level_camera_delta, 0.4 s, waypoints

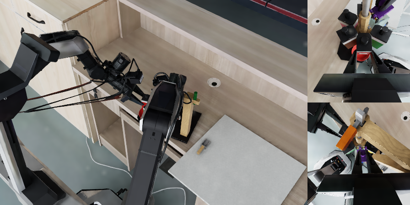R 37 897 771, -12 77 63, 98 -3 21, 12. L -44 943 837, 76 60 -23, -29 0 -96, 34. Camera 1073, 0 75 66, 100 0 0

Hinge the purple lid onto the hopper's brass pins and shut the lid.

R497500500500500500488 L500500500500500500466
